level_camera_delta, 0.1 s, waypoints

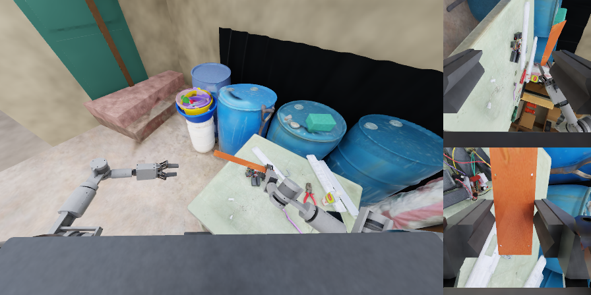R 259 759 444, 16 63 76, 29 -76 58, 38. L -272 739 437, 89 36 28, 31 -93 20, 62. Base. Camera 937, 0 77 64, 100 1 0

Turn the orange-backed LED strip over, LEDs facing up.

R470486503512483495495 L523496485493503485499 B500500499
